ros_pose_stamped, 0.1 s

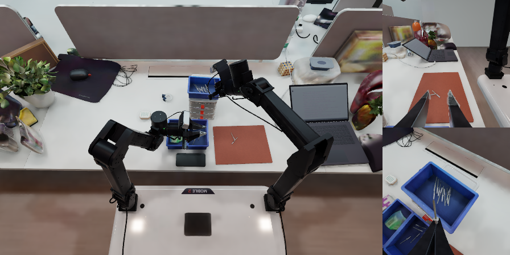R 418 -62 267, 61 43 -67, 57 -82 0, 2. L 259 -6 174, -1 -100 -1, -100 1 2, 21. Camera -155 44 937, 49 0 -87, 0 -100 0
right_pose: {position: {x: 0.4182, y: -0.0620, z: 0.2668}, orientation: {x: -0.870, y: -0.275, z: -0.390, w: 0.123}}
right_gripper: {position: 0.0021}
left_pose: {position: {x: 0.2594, y: -0.0061, z: 0.1741}, orientation: {x: 0.505, y: -0.499, z: 0.491, w: 0.505}}
left_gripper: {position: 0.0211}

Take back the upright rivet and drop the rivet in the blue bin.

right_pose: {position: {x: 0.4559, y: -0.0407, z: 0.2435}, orientation: {x: -0.905, y: -0.246, z: -0.336, w: 0.090}}
right_gripper: {position: 0.0000}
left_pose: {position: {x: 0.2592, y: -0.0051, z: 0.1725}, orientation: {x: 0.509, y: -0.501, z: 0.489, w: 0.500}}
left_gripper: {position: 0.0215}
